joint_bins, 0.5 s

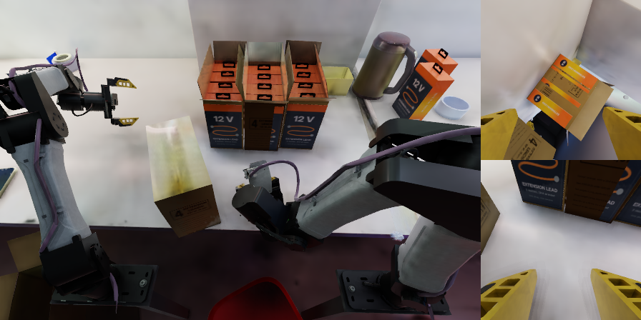R joints 68 106 33 30 48 28, 248 -24 41, 88 18 -45, 25 -96 10, 58. L joints 25 145 124 -68 70 -33, 509 377 120, 41 -85 -34, 60 -4 80, 93. Camera -85 3 563, 63 3 -78, 3 -100 -1

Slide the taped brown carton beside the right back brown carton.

163 116 127 90 136 149 156 128 128 128 128 128 128 251
